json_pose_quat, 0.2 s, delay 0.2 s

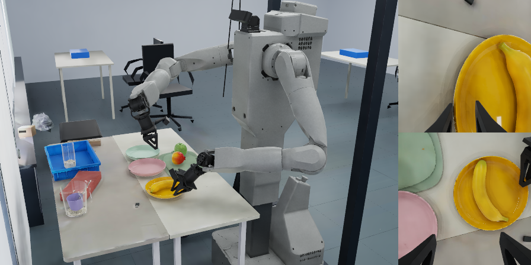R 573 24 213, -34 8 -94, 23 97 -1, 66. L 533 185 41, 60 -29 -74, 7 -91 41, 23. Camera 985 1688 892, -33 -88 -34, -94 35 0
{"right": {"position": [0.573, 0.024, 0.213], "rotation": [0.174, -0.115, -0.978, -0.018], "gripper": 0.066}, "left": {"position": [0.533, 0.185, 0.041], "rotation": [0.190, 0.928, 0.099, 0.304], "gripper": 0.023}}

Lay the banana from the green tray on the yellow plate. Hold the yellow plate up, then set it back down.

{"left": {"position": [0.508, 0.226, 0.099], "rotation": [0.183, 0.930, 0.096, 0.305], "gripper": 0.050}}
